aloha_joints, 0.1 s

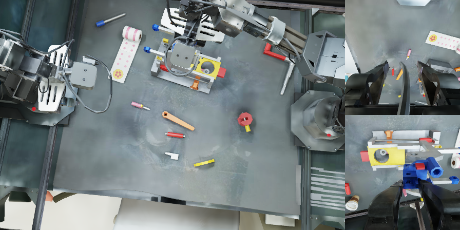R joints -17 28 -43 1 103 -93, 135 1 243, -1 2 -100, 21 98 2, 21. L joints -13 -39 29 3 86 -14, -33 280 253, -1 -24 -97, 100 1 -1, 49. Camera -196 22 919, 19 1 -98, 9 -100 1
[-0.221, -0.688, 0.507, 0.046, 1.508, -0.250, 0.83, -0.289, 0.480, -0.752, 0.022, 1.803, -1.622, 0.35]

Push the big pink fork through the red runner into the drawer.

[-0.221, -0.688, 0.507, 0.046, 1.508, -0.250, 0.83, -0.308, 0.520, -0.815, 0.020, 1.828, -1.629, 0.00]
